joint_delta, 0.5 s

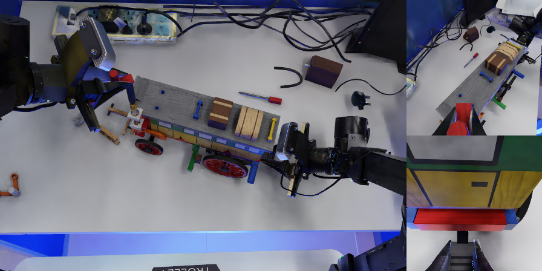R joints -6 94 33 -5 -59 -66, 279 -187 42, 27 83 -49, 95 -31 0, 22. L joints -16 78 76 -39 43 34, 323 95 294, 33 -81 -49, -93 -37 -1, 15. Camera -4 10 856, 38 -7 -92, -4 -100 6

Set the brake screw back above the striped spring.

R500500500500500500478 L500490423572497498485
